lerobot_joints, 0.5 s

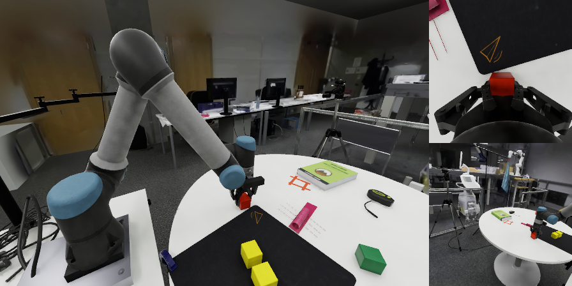R joints -198 -61 116 -146 -90 82, 545 -36 26, 0 0 -100, -99 16 0, 46. Camera 171 -492 541, 43 83 -37, 88 -47 -3
{"j1.pos": -198.0, "j2.pos": -60.8, "j3.pos": 116.4, "j4.pos": -145.7, "j5.pos": -90.0, "j6.pos": 81.5, "grip.pos": 54}

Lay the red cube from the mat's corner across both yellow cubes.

{"j1.pos": -200.4, "j2.pos": -69.4, "j3.pos": 115.7, "j4.pos": -136.4, "j5.pos": -90.0, "j6.pos": 79.1, "grip.pos": 7}
